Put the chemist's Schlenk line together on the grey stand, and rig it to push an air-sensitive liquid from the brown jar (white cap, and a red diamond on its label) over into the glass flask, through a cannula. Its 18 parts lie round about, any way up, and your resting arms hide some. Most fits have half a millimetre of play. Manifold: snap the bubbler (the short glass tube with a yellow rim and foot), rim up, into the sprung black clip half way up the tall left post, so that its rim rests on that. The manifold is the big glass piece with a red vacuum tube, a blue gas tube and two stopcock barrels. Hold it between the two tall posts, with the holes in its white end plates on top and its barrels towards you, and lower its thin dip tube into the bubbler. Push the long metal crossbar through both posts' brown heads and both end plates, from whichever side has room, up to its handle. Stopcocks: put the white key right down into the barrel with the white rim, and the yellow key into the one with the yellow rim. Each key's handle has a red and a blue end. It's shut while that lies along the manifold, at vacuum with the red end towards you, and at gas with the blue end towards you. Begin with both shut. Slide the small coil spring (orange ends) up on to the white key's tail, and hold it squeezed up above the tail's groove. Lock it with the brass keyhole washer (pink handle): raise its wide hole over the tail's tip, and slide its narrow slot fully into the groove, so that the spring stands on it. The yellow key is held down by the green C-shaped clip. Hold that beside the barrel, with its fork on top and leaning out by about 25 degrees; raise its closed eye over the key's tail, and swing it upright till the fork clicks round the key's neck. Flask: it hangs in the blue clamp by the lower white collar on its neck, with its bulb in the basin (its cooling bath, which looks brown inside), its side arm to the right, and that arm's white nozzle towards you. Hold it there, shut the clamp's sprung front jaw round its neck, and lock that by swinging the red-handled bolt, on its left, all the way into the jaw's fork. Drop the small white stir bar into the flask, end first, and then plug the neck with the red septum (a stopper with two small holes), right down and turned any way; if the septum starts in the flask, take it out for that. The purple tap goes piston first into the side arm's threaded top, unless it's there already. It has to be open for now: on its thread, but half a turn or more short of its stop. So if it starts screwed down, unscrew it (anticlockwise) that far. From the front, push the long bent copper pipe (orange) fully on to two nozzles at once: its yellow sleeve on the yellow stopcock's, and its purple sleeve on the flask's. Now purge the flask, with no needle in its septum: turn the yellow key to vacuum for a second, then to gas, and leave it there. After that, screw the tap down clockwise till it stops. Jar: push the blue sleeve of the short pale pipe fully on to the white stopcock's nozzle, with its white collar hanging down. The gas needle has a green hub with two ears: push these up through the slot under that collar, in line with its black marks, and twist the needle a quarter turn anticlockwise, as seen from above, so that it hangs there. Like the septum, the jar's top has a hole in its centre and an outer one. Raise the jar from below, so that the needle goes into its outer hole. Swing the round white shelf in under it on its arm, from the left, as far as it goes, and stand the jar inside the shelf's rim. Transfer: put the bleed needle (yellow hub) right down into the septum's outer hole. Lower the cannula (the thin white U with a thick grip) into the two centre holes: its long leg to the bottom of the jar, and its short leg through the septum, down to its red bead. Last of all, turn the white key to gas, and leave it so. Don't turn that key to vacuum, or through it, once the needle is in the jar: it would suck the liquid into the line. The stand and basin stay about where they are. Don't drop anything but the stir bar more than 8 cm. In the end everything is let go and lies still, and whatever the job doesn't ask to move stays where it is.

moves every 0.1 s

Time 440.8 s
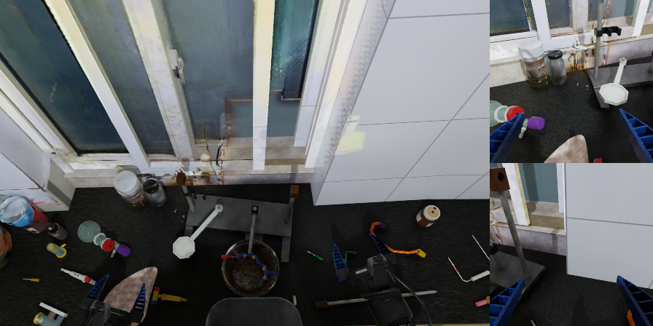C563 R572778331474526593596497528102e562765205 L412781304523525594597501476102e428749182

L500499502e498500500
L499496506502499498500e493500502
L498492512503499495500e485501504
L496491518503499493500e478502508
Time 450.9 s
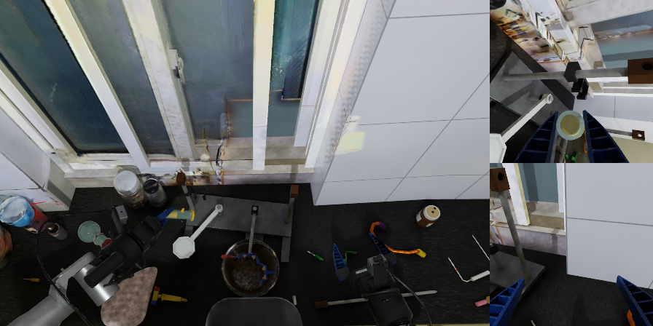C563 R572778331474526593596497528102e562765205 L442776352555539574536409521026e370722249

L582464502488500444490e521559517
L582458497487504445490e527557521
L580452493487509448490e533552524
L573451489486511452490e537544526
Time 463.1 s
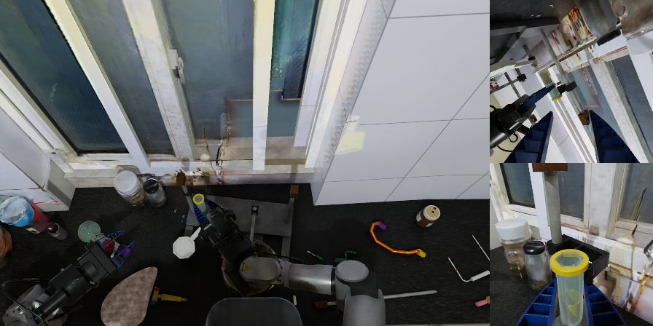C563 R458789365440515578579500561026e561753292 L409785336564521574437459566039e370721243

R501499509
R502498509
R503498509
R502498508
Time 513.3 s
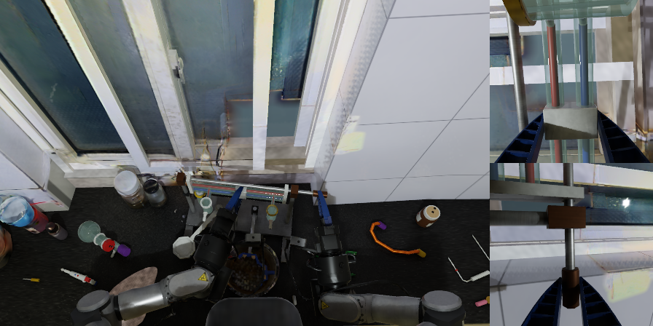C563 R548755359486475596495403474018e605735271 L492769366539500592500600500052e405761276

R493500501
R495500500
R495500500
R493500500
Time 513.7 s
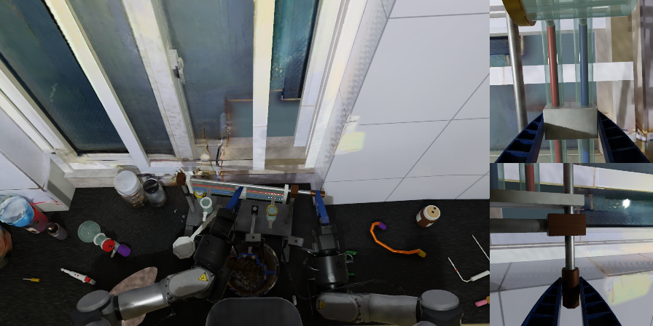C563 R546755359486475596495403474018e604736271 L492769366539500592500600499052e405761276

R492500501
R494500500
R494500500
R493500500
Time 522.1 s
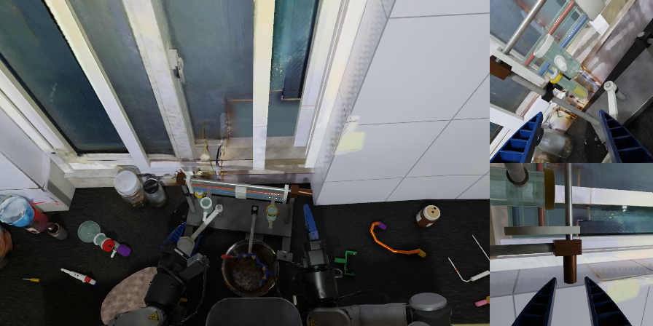C563 R538758350485475596496403474031e601742271 L454780339525527593567565464061e378744251

L456529512484481487500e496492502
L450531510483478485500e496491502
L446532506484475484500e495490503
L441532502484471483500e496489503
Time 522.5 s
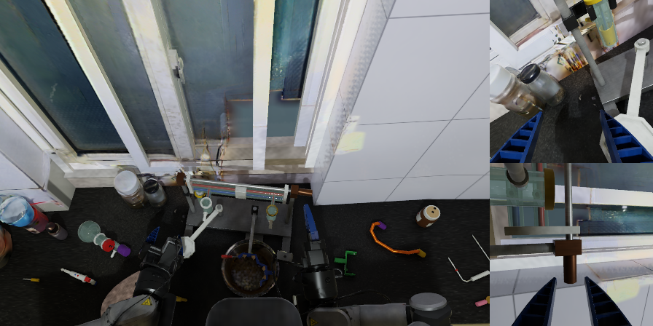C563 R538758350485475596496403474031e601742271 L433794341502547588590537479061e377741252

L440530497485469483500e496489503
L439526493487467484500e496489503
L440524488488466485500e496489503
L442520483490465486500e496488502
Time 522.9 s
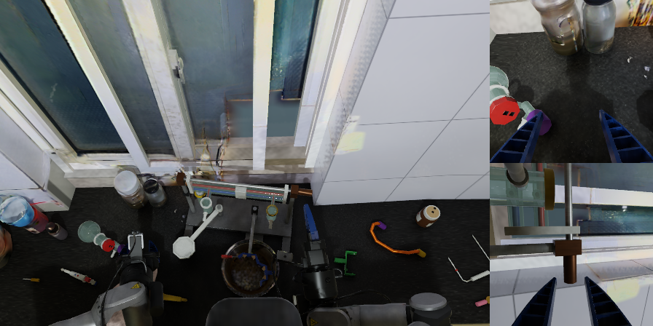C563 R538758350485475596496403474031e601742271 L408807335476566571597512522061e375736252

L445516479492464487500e496488502
L450513475493464489500e497489503
L455509474494466491500e497489503
L462505474496468493500e497490502
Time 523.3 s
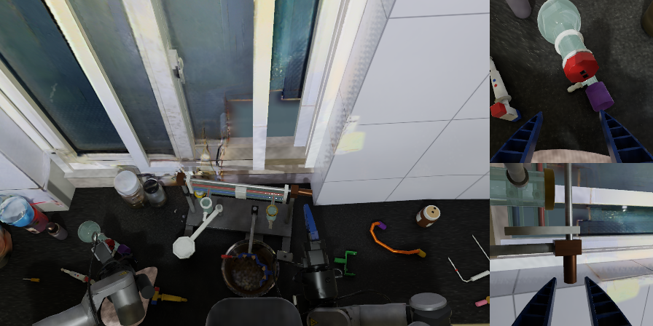C563 R538758350485475596496403474031e601742271 L389813322457578546573501568061e373731253

L467502474497470494500e497491501
L474500475497474495500e498491501
L478498478498478497500e498492501
L484498483499482498500e499494501
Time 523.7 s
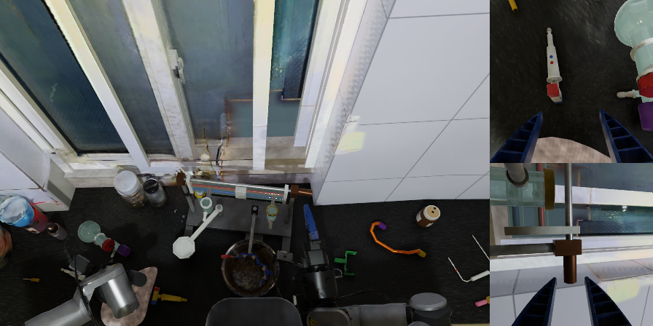C563 R538758350485475596496403474031e601742271 L379813311449582525544500590061e372728253

L489498488499487499500e499496501
L493498494500492500500e500498501
L497498499501497500500e500499500
L499499501
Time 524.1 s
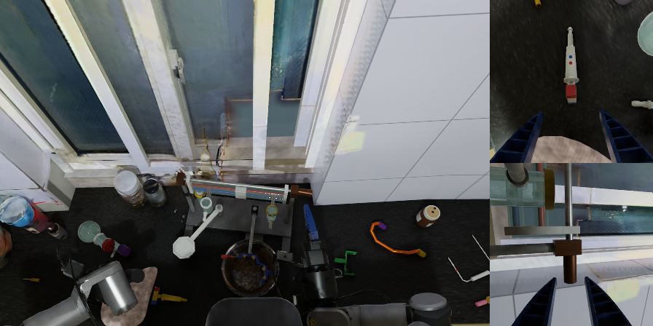C563 R538758350485475596496403474031e601742271 L377813308447583520535500594061e372727253

hold
hold
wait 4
L499499500500500500468
L499499500500500500468
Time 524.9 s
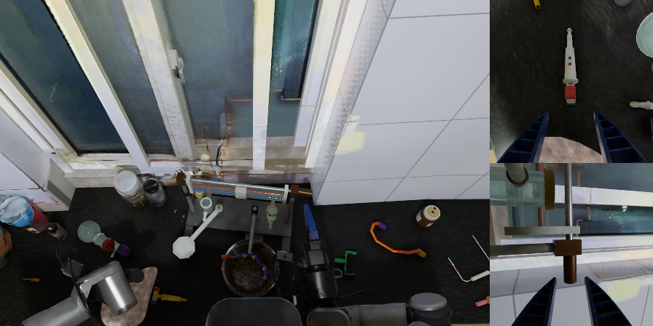C563 R538758350485475596496403474031e601742271 L377813308447583520535500594041e372727253

L500500500500500500481
hold
hold
hold
L495511503e502506501
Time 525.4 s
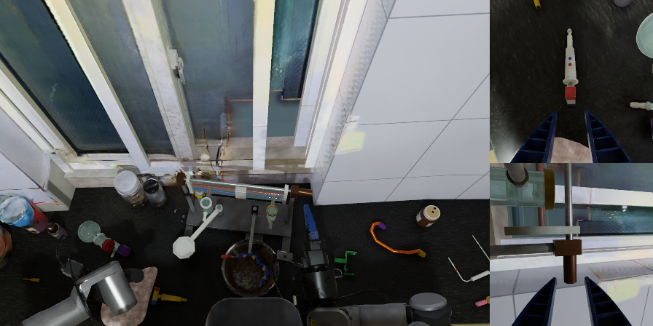C563 R538758350485475596496403474031e601742271 L377813309448583520535499593030e372728253

L483531508499500501500e505515502
L478536507497501502500e506518503
L488520502e503510502
L497505500
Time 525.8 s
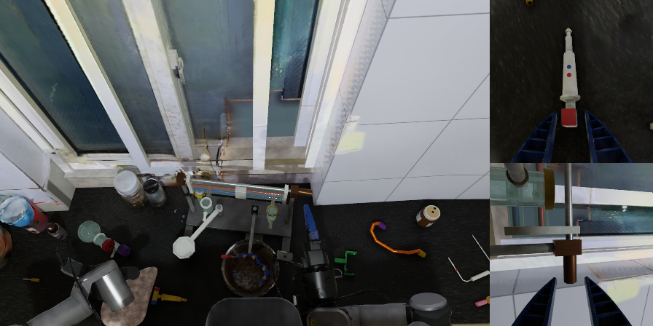C563 R538758350485475596496403474031e601742271 L371823311446582519536502593030e374732254

hold
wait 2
L499502501
L497503501
L497504501
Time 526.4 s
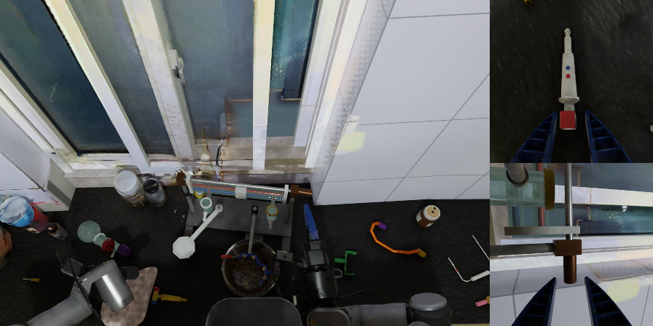C563 R538758350485475596496403474031e601742271 L370824311447582519536502593030e374732254

L497505500
L498503499
L499501499
L500500499499500500469
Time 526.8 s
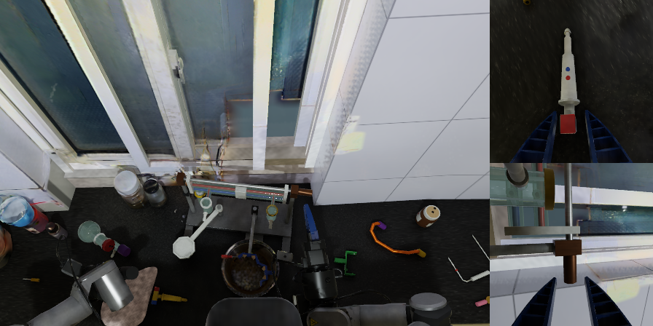C563 R538758350485475596496403474031e601742271 L370825311447582519536502593023e374733254

L500500499499500500469
L499500500500500500484
L499500500500500500488
L499500500500500500488
L500500500500500500488
L500486500
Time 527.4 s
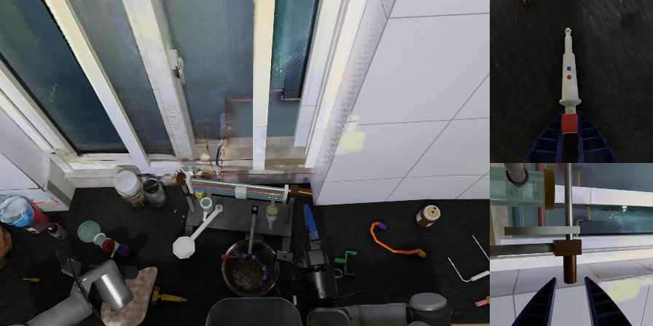C563 R538758350485475596496403474031e601742271 L370824311447583519536503593013e374732254

L500471500
L499467502
L499471503
L500484502
